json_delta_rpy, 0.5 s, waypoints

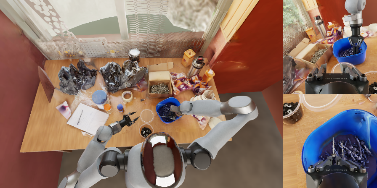R 340 -176 41, 7 33 -94, 98 -22 0, 10. L 320 85 231, 53 -73 -43, -84 -43 -32, 39. Camera -8 54 1301, 42 -1 -91, -5 -100 -2

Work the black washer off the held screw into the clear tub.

{"right": {"position": {"x": 11.0, "y": 19.4, "z": 110.0}, "rotation": {"roll": 14.7, "pitch": -14.3, "yaw": 12.2}, "grip": 0.00}, "left": {"position": {"x": 8.4, "y": -30.5, "z": -5.0}, "rotation": {"roll": 1.2, "pitch": -1.3, "yaw": -4.6}}}
